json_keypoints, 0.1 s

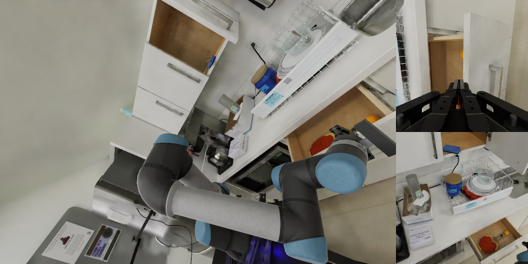R 384 -503 21, 74 21 -64, -61 -18 -77, 1. Camera -5 -777 551, 49 86 -16, 30 -34 -89
{"arm": {"points": [294.9, -527.9, 97.7, 390.4, -501.3, 29.3, 377.3, -505.1, 12.9]}}

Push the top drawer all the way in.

{"arm": {"points": [281.6, -528.7, 69.1, 381.1, -500.9, 7.2, 369.7, -504.2, -9.2]}}
